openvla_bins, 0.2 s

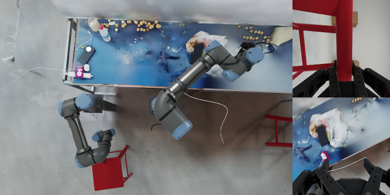R 544 -217 1139, 11 -7 99, 88 47 -7, 88. L -424 661 1849, 24 96 -11, -2 -11 -99, 36. Camera 1540, -2 -11 -99

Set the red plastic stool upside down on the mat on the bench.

128 128 128 128 128 128 254 128 128 129 129 128 128 1
